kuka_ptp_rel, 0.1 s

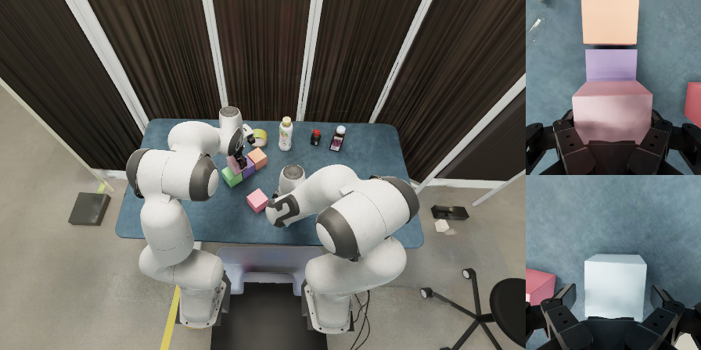R joints 10 -6 20 -166 6 162 16, 308 -85 74, 1 1 -100, -60 -80 -1, 85. L joints -10 13 -1 -130 1 142 -6, 524 146 120, -1 1 -100, -77 -63 0, 67. Camera -195 -17 1216, 51 3 -86, 4 -100 -2

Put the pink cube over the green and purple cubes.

R: PTP_REL {A1 0.14, A2 0.80, A3 -0.45, A4 0.14, A5 -1.02, A6 0.56, A7 0.72}
R: GRIP(81.0)
L: PTP_REL {A1 0.04, A2 0.05, A3 -0.01, A4 0.00, A5 -0.07, A6 0.05, A7 0.13}
L: GRIP(32.8)
